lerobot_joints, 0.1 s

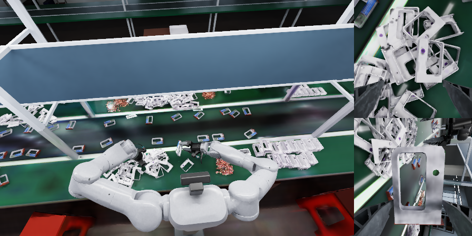R joints -41 -38 10 -97 -38 -20 -5, 436 16 186, 35 89 -28, 7 28 96, 64. L joints -41 -29 74 -103 -64 26 -31, 376 301 134, 13 -23 -96, -87 -50 0, 82. Camera -124 74 1224, 62 -4 -78, -9 -100 -2
{"right_j1.pos": -41.3, "right_j2.pos": -38.1, "right_j3.pos": 10.2, "right_j4.pos": -97.1, "right_j5.pos": -37.6, "right_j6.pos": -19.8, "right_j7.pos": -4.7, "right_grip.pos": 77, "left_j1.pos": -40.6, "left_j2.pos": -28.9, "left_j3.pos": 73.9, "left_j4.pos": -102.6, "left_j5.pos": -64.4, "left_j6.pos": 25.9, "left_j7.pos": -30.9, "left_grip.pos": 99}

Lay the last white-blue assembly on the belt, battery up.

{"right_j1.pos": -43.8, "right_j2.pos": -36.0, "right_j3.pos": 11.7, "right_j4.pos": -94.8, "right_j5.pos": -38.8, "right_j6.pos": -22.9, "right_j7.pos": -14.8, "right_grip.pos": 60, "left_j1.pos": -40.6, "left_j2.pos": -28.9, "left_j3.pos": 73.9, "left_j4.pos": -102.6, "left_j5.pos": -64.4, "left_j6.pos": 25.9, "left_j7.pos": -30.9, "left_grip.pos": 100}
